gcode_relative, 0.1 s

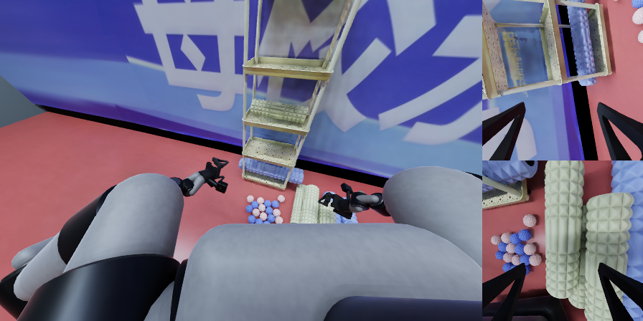R 378 -390 226, 41 20 -89, -37 -86 -37, 89. L 489 140 382, 65 -66 -39, -27 27 -92, 90. Base. Camera 62 60 889, 70 0 -72, 0 -100 0

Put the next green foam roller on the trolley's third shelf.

T1 G91 G1 X-2.6 Y1.1 Z-2.5 A0.2 B0.4 C0.2 S90.0
T2 G91 G1 X-2.0 Y0.0 Z-3.0 A0.0 B0.2 C-0.3 S89.8
